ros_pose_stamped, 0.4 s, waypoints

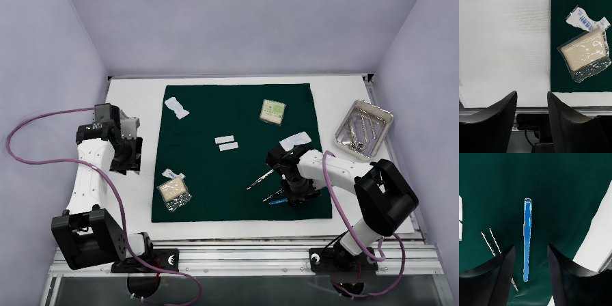R 192 -168 30, 4 -32 -95, -97 -25 4, 40. L 242 346 152, 28 0 -96, 0 -100 0, 38. Camera -161 42 963, 49 0 -87, -1 -100 0
right_pose: {position: {x: 0.1924, y: -0.1683, z: 0.0301}, orientation: {x: 0.782, y: -0.602, z: 0.115, w: 0.117}}
right_gripper: {position: 0.0399}
left_pose: {position: {x: 0.2420, y: 0.3460, z: 0.1522}, orientation: {x: -0.990, y: -0.001, z: -0.143, w: 0.000}}
left_gripper: {position: 0.0379}

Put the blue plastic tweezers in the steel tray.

right_pose: {position: {x: 0.1893, y: -0.1800, z: 0.0065}, orientation: {x: 0.775, y: -0.600, z: 0.140, w: 0.142}}
right_gripper: {position: 0.0409}
left_pose: {position: {x: 0.2419, y: 0.3458, z: 0.1522}, orientation: {x: -0.990, y: -0.001, z: -0.142, w: 0.000}}
left_gripper: {position: 0.0383}
